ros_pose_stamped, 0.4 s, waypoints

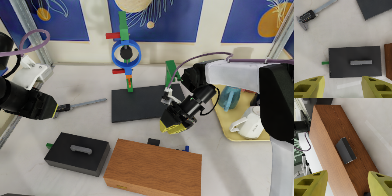R 270 -50 99, -41 65 -64, 37 -53 -77, 45. L 225 283 242, 45 -10 -89, -22 -97 0, 42. Camera -81 -9 606, 70 4 -71, 5 -100 -1
right_pose: {position: {x: 0.2695, y: -0.0497, z: 0.0991}, orientation: {x: -0.866, y: -0.266, z: 0.111, w: 0.408}}
right_gripper: {position: 0.0448}
left_pose: {position: {x: 0.2252, y: 0.2829, z: 0.2425}, orientation: {x: 0.965, y: -0.110, z: 0.237, w: 0.025}}
left_gripper: {position: 0.0420}

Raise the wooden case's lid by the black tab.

right_pose: {position: {x: 0.2632, y: -0.0370, z: 0.0863}, orientation: {x: -0.858, y: -0.265, z: 0.129, w: 0.421}}
right_gripper: {position: 0.0458}
left_pose: {position: {x: 0.2248, y: 0.2829, z: 0.2430}, orientation: {x: 0.965, y: -0.112, z: 0.237, w: 0.026}}
left_gripper: {position: 0.0423}
